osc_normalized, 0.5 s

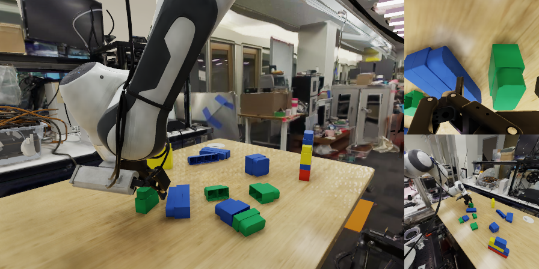R 632 291 40, 25 -42 -87, 84 54 -2, 87. Camera 106 499 316, 79 -58 -21, -59 -81 -1

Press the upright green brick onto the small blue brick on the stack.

[-0.005, -0.002, -0.002, 0.000, 0.000, 0.000, -0.99]
